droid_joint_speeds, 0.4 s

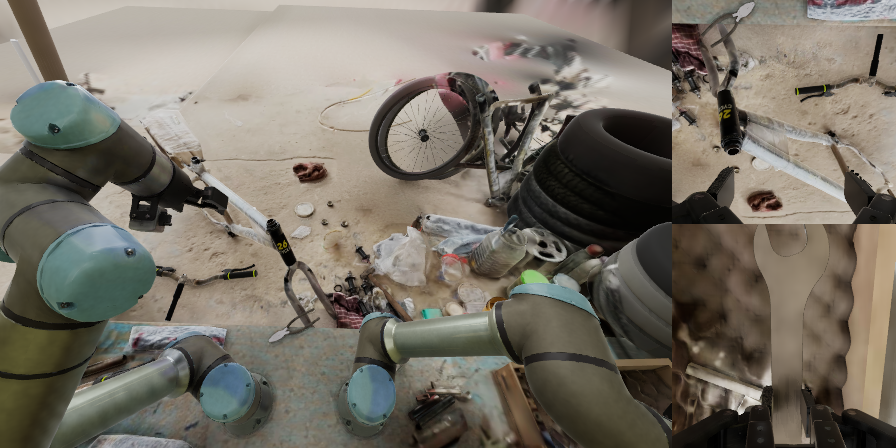R joints -16 -51 61 -94 -91 -197, -71 -908 297, 0 10 -99, -100 -4 -1, 25. L joints 58 -130 91 -74 -77 -27, 293 222 681, 45 0 -89, 2 100 1, 87. Camera -106 -68 1088, 67 -1 -74, 1 -100 3

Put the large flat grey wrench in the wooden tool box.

[-0.01, 0.02, -0.01, 0.00, 0.00, -0.01, 1.00, 0.00, 0.00, 0.00, 0.00, 0.00, 0.00, 0.00]
